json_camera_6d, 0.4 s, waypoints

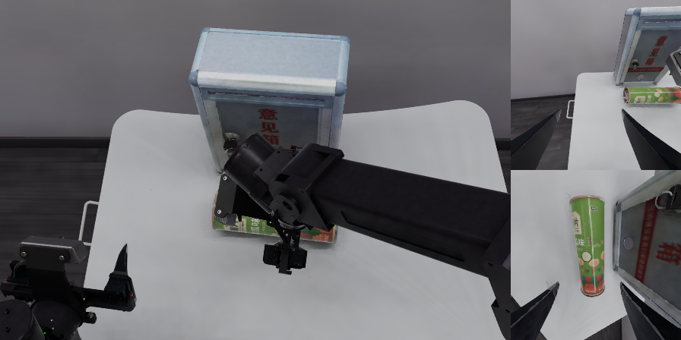R 52 63 790, 2 15 99, 15 -98 15, 88. L -222 107 719, 16 -66 74, 99 10 -12, 88. Camera 845, -7 -48 -88
{"right": {"position": [0.052, 0.063, 0.790], "rotation": [-0.989, -0.142, 0.040, 0.146, -0.978, 0.147], "gripper": 0.088}, "left": {"position": [-0.222, 0.107, 0.719], "rotation": [-0.002, -0.748, -0.663, 0.988, 0.102, -0.118], "gripper": 0.088}}

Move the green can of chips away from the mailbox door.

{"right": {"position": [0.038, 0.067, 0.810], "rotation": [-0.992, -0.113, 0.058, 0.121, -0.980, 0.159], "gripper": 0.088}, "left": {"position": [-0.222, 0.107, 0.719], "rotation": [-0.002, -0.748, -0.663, 0.988, 0.102, -0.118], "gripper": 0.088}}
